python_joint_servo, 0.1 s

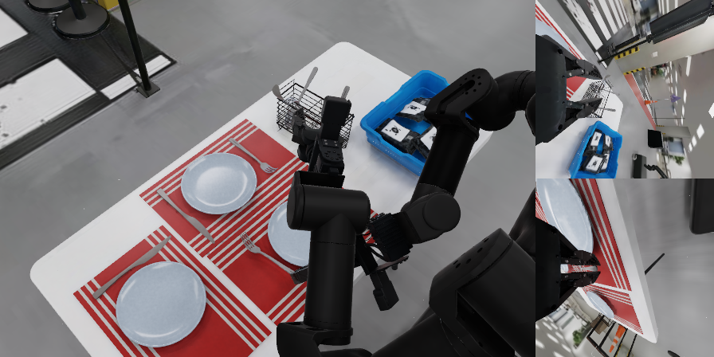R joints -64 -6 118 -100 55 39 49, 342 209 47, 48 46 -75, -4 86 50, 14. L joints -22 32 -31 -128 29 50 -3, 523 -2 276, 71 -63 -33, -70 -69 -18, 47. Camera 38 577 1059, 44 -40 -80, -68 -73 -1
right.servo_j([-1.124, -0.102, 2.062, -1.746, 0.953, 0.677, 0.856])
right.gripper.move(0.014)
left.servo_j([-0.389, 0.556, -0.545, -2.230, 0.500, 0.874, -0.045])
left.gripper.move(0.047)

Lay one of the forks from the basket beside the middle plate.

right.servo_j([-1.081, -0.112, 2.040, -1.718, 0.979, 0.654, 0.857])
right.gripper.move(0.000)
left.servo_j([-0.527, 0.509, -0.633, -2.140, 0.488, 0.941, -0.116])
left.gripper.move(0.040)
